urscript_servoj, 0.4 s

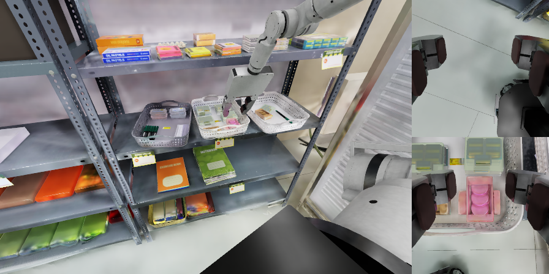R joints 60 73 76 85 -12 32 6, 624 -566 101, 46 -17 -87, -38 -92 -2, 81. L joints 30 52 98 107 -58 -138 150, 451 435 -68, 28 -2 -96, 1 -100 3, 102. Torso joints 169. Base. Head -33 38. Camera 46 -33 545, 67 -42 -61, -54 -84 -1
servoj([1.0539, 1.2694, 1.3274, 1.4883, -0.2033, 0.5640, 0.1093]) # right
rq_move(51) # right
servoj([0.5301, 0.9023, 1.7093, 1.8657, -1.0118, -2.4135, 2.6159]) # left
rq_move(0) # left
set_torso([0.169])
set_base([0.000, 0.000, 0.0000])
set_head([-0.5748, 0.6643])

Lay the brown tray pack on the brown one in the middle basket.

servoj([1.0567, 1.2721, 1.3274, 1.4872, -0.2026, 0.5675, 0.1094]) # right
set_head([-0.5724, 0.6647])
